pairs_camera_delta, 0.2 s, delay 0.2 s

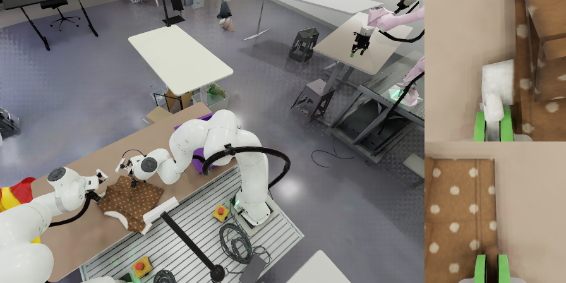R -445 216 1138, -49 33 80, 26 -83 50, 12. L -635 311 1082, -3 53 85, 88 42 -24, 12. Camera 1081, 0 -58 -82

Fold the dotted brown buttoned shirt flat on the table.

R: position x=+2 y=-3 z=+2 rotation rx=+0.0 ry=-0.1 rz=+0.0 grip=-11 | L: position x=+0 y=+0 z=+0 rotation rx=+0.0 ry=+0.0 rz=+0.1 grip=-11
